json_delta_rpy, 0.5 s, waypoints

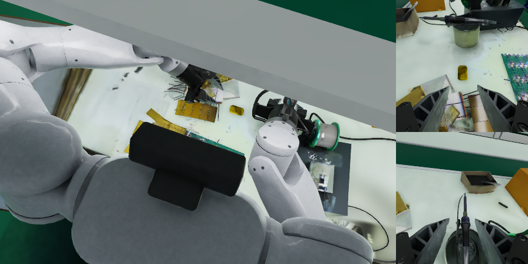R 358 -156 135, 76 -14 -63, -6 -99 15, 39. L 344 33 65, 0 -70 -71, -100 0 0, 44. Camera 25 -25 834, 25 9 -96, 34 -94 0

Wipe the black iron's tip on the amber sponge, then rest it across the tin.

{"done": true}
